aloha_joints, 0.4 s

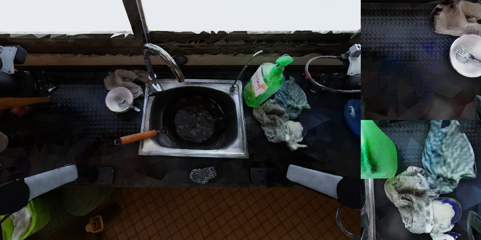R joints -17 79 94 -82 -7 -13, 281 -463 271, 41 1 -91, -4 -100 -3, 91. L joints 13 77 99 -85 6 10, 275 447 302, 46 1 -89, 2 -100 1, 98. Camera 30 1 725, 30 1 -95, 0 -100 -1
[0.224, 1.351, 1.731, -1.479, 0.096, 0.179, 1.00, -0.292, 1.382, 1.637, -1.424, -0.126, -0.224, 0.92]

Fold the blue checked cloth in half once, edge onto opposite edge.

[0.224, 1.351, 1.731, -1.479, 0.096, 0.179, 1.00, -0.433, 1.511, 1.556, -1.268, -0.223, -0.412, 0.76]
